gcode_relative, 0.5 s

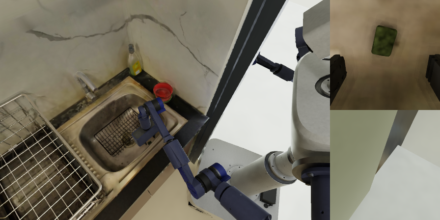R 444 -426 184, 92 0 -39, 11 -96 26, 82. L 547 123 67, -3 0 -100, -39 -92 1, 52. Camera 328 415 946, 21 -48 -85, -92 -40 0

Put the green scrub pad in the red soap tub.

T2 G91 G1 X0.4 Y1.1 Z-10.1 A0.1 B-0.2 C-0.1 S50.8
